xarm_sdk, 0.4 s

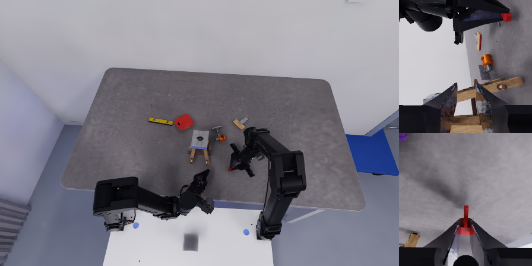R 259 -172 31, -25 46 -85, -87 -48 -1, 9. L 204 -56 110, 85 -49 -17, -11 14 -98, 20. Camera -108 -41 973, 50 3 -86, 5 -100 0
right.set_servo_cartesian([258.9, -172.3, 31.0, -179.7, 31.7, -60.8])
right.set_gripper_position(90)
left.set_servo_cartesian([204.0, -56.3, 110.4, -99.7, 3.5, -120.5])
left.set_gripper_position(197)

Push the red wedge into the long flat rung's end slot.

right.set_servo_cartesian([258.3, -175.4, 18.4, -180.2, 30.9, -60.8])
right.set_gripper_position(0)
left.set_servo_cartesian([196.2, -48.3, 111.3, -99.8, 3.2, -119.5])
left.set_gripper_position(200)
